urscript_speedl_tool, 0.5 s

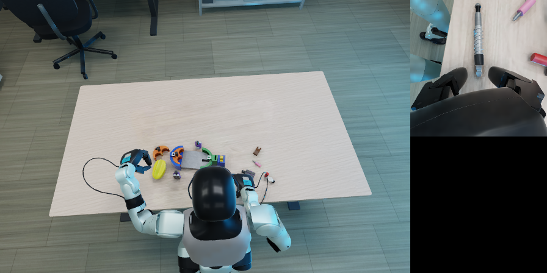R 97 1068 300, -45 89 -10, -23 -1 97, 28, tips -11 64 126, -11 99 124, -47 42 56. L -259 931 363, 50 87 -2, 3 0 100, 0, tips 8 75 123, 7 82 124, 46 40 54. Camera 1105, -2 88 47, 100 2 0

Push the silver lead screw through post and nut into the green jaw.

speedl(in_tool([-0.001, 0.000, 0.002, 0.00, -0.01, 0.00]), a=5) # right
rq_move(185) # right
set_thumb([0.000, 0.000, 0.000]) # right
set_index([0.000, 0.000, 0.000]) # right
set_middle([0.000, 0.000, 0.000]) # right
speedl(in_tool([0.000, 0.000, 0.000, 0.00, 0.00, 0.00]), a=5) # left
rq_move(255) # left
set_thumb([0.000, 0.000, 0.000]) # left
set_index([0.000, 0.000, 0.000]) # left
set_middle([0.000, 0.000, 0.000]) # left
